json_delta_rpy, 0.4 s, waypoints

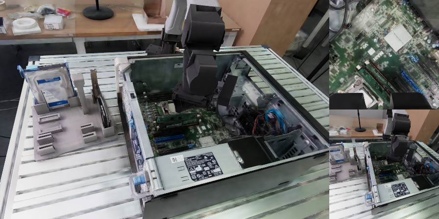R 376 135 88, -2 18 -98, 99 -13 -4, 8. Camera 799 167 512, -68 -12 -72, -29 95 12

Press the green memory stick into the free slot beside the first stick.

{"arm": {"position": {"x": 5.2, "y": 1.1, "z": 3.6}, "rotation": {"roll": -4.4, "pitch": 0.1, "yaw": -22.2}}}
